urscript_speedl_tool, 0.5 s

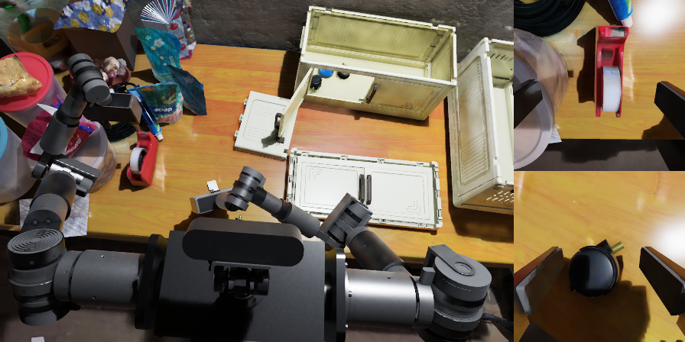R -134 1175 353, -34 89 31, 92 23 33, 56. L -387 1028 530, 1 100 -1, 100 -1 -8, 80. Camera 1236, 2 93 35, 100 -2 0

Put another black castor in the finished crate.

speedl(in_tool([-0.015, -0.011, -0.001, -0.03, -0.03, -0.01]), a=5) # right
rq_move(71) # right
speedl(in_tool([0.000, 0.000, 0.000, 0.00, 0.00, 0.00]), a=5) # left
rq_move(0) # left
